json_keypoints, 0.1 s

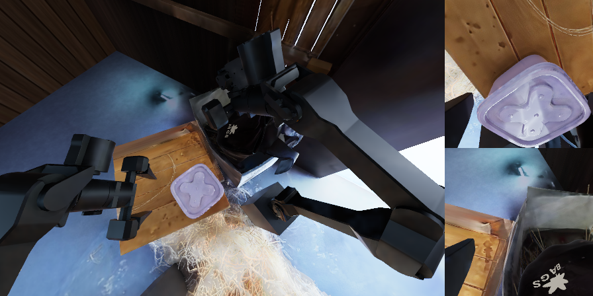R 352 -308 277, 76 0 -65, 1 -100 1, 86. L 284 11 165, -8 -26 -96, 79 -61 10, 86. Camera 127 -121 596, 31 -26 -91, -61 -79 1
{"right": {"points": [261.0, -308.9, 354.9, 351.6, -255.5, 276.6, 352.9, -361.5, 277.5]}, "left": {"points": [293.8, 42.5, 280.4, 326.0, -21.1, 170.3, 242.3, 43.2, 159.8]}}

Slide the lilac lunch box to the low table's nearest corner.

{"right": {"points": [261.0, -308.9, 355.0, 351.7, -255.5, 276.7, 352.9, -361.5, 277.6]}, "left": {"points": [287.4, 53.1, 297.6, 322.0, -13.0, 189.7, 238.0, 50.3, 176.1]}}
